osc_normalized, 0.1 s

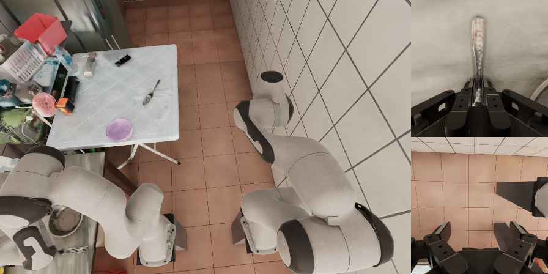R 319 -245 307, -5 -1 -100, -100 -3 5, 85. L -53 734 21, 0 0 -100, 100 0 0, 11. Camera -146 4 1164, 48 -3 -88, -10 -100 -2

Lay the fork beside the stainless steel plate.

[0.000, 0.000, 0.000, 0.000, 0.000, 0.000, -1.00, 0.000, 0.000, 0.000, 0.000, 0.000, 0.000, 0.36]
